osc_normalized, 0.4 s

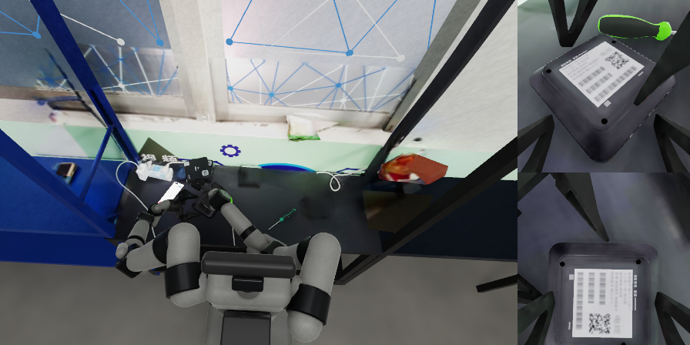R 425 217 43, 23 44 -87, 89 -46 1, 89. L 407 266 15, 26 -84 -47, -95 -30 0, 89. Camera -136 -12 1221, 52 0 -85, 5 -100 2

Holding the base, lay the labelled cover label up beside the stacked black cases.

[0.001, 0.001, 0.000, -0.004, -0.009, -0.007, -0.55, 0.003, -0.001, 0.000, -0.008, 0.002, -0.005, -0.61]
